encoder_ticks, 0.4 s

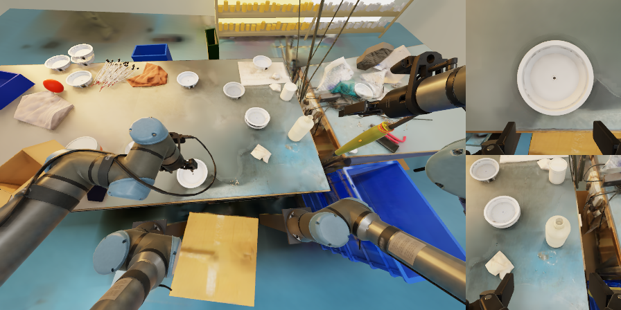R joints -73 -54 -111 -79 82 16, 370 -452 420, 48 -2 -88, -2 -100 1, 87. L joints -102 -69 -129 -75 91 -13, 279 191 174, -1 1 -100, 0 -100 -1, 88. Camera 89 7 757, 40 -8 -91, -8 -100 5
1215,1435,788,1147,2985,2225,87,883,1261,586,1200,3085,1900,88

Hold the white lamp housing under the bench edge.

1215,1435,788,1147,2985,2225,87,749,1043,701,1178,3186,1689,88
